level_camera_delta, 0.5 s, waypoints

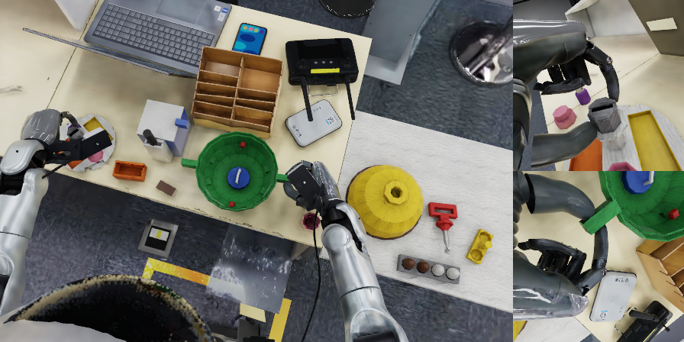R 72 920 256, -81 57 14, 16 -1 99, 13, tips 63 133 72, 21 147 110, 8 114 53, -11 115 52, -33 111 53. L -443 926 372, 15 96 23, -4 24 -97, 33, tips 47 -110 96, 15 -145 116, -6 -101 57, -21 -103 55, -45 -99 55. Camera 1002, 0 96 29, 100 0 0

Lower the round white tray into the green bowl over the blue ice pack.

R494501479500521501487i500500500 L518444495500504500467t500500500i500500500
